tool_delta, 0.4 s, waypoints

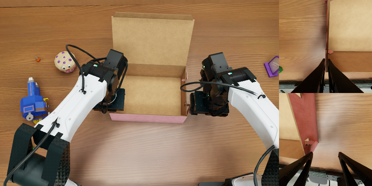R 205 804 238, -13 99 -2, 99 13 -2, 61. L -93 806 253, 0 100 0, 100 0 -5, 5. Camera 902, 0 94 35, 100 0 0

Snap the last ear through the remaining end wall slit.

R503484472491503502501 L500500500500500500495
